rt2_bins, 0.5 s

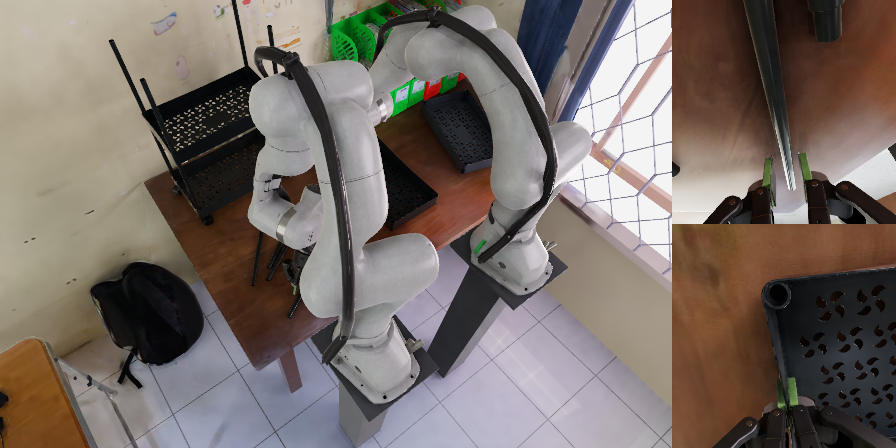R 613 -184 32, 5 0 -100, -100 0 -5, 4. L 249 259 22, -21 37 -90, -87 -49 0, 27. Camera -285 499 1219, 46 -32 -83, -57 -82 -1

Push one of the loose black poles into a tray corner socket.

0 128 128 128 128 128 128 255 127 128 120 128 128 128 177
